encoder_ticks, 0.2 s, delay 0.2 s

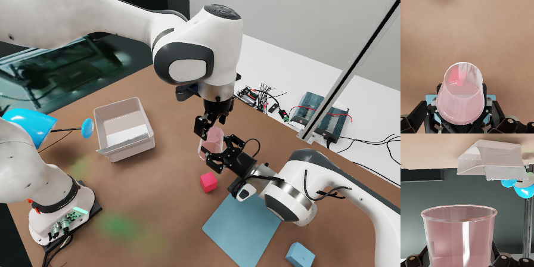R joints 7 76 71 -79 83 160 25, 458 239 260, -3 100 3, -100 -3 1, 79. L joints -5 -2 -29 -117 -1 115 -125, 460 230 319, -1 3 -100, 100 2 -1, 88. Camera 155 -2 772, 46 43 -77, 69 -72 0
2130,2915,2856,1149,2995,3871,2328,79,1991,2023,1713,717,2041,3358,629,88

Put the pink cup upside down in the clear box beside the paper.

2129,2915,2856,1147,2995,3870,2328,38,1991,2040,1711,706,2049,3372,622,88
